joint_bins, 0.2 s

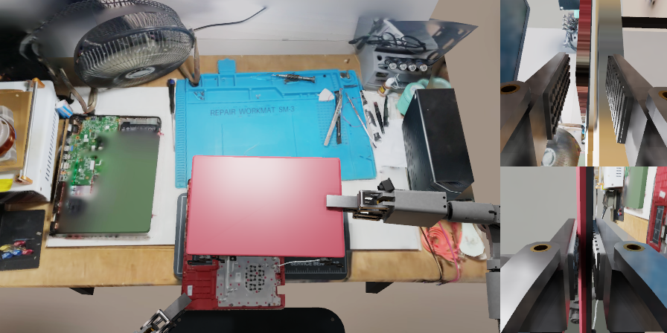R joints -100 92 108 -106 110 88 7, 326 -143 180, 8 100 0, 0 0 -100, 7. L joints 122 104 -73 -82 -144 47 -113, 165 157 4, 70 -72 -1, -1 1 -100, 25. Camera 15 18 1130, 38 0 -93, 0 -100 0

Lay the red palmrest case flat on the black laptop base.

128 128 128 128 128 128 128 0 125 129 129 127 129 123 127 88
